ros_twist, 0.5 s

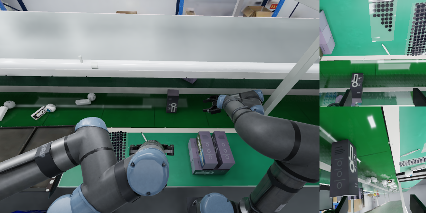R 554 -361 211, 17 86 -48, -96 25 9, 88. L 175 -45 399, 58 0 -82, 0 100 0, 87. Camera -96 -56 932, 67 -3 -75, -1 -100 2

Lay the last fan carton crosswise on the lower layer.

right_twist: {linear: {x: 0.219, y: 0.144, z: -0.129}, angular: {x: 0.09, y: -0.15, z: 0.30}}
right_gripper: {position: 0.088}
left_twist: {linear: {x: 0.000, y: 0.000, z: 0.000}, angular: {x: 0.00, y: 0.00, z: 0.00}}
left_gripper: {position: 0.088}
